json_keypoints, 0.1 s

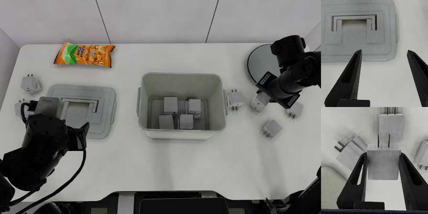R 354 -300 103, 22 -6 -97, -66 -75 -10, 40. L 236 249 174, 71 -4 -71, -7 -100 0, 61. Camera 77 27 673, 38 0 -92, 0 -100 0
{"right": {"points": [327.4, -292.9, 219.9, 373.7, -277.6, 106.2, 334.1, -322.6, 100.0]}, "left": {"points": [151.5, 254.6, 258.6, 233.6, 208.6, 173.8, 239.1, 289.9, 174.1]}}

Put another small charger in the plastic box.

{"right": {"points": [298.3, -256.1, 275.6, 349.7, -230.0, 168.0, 327.2, -266.7, 157.5]}, "left": {"points": [151.7, 254.5, 258.8, 233.8, 208.2, 174.0, 239.3, 290.0, 174.3]}}
